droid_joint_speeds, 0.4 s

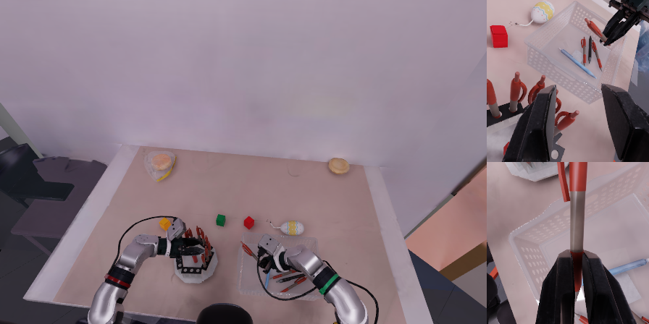R joints -100 -72 81 -4 88 50 34, 300 -79 136, 17 60 -78, 86 -47 -18, 8. L joints -67 81 -47 9 -82 39 -60, 316 124 198, 24 -89 -39, -84 -39 38, 36. Camera -46 -31 991, 68 3 -73, 6 -100 1

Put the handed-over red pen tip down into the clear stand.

[0.09, 0.10, -0.14, 0.02, -0.12, -0.28, 0.11, 1.00, 0.14, -0.12, 0.05, -0.11, -0.23, -0.13, 0.15, 0.58]
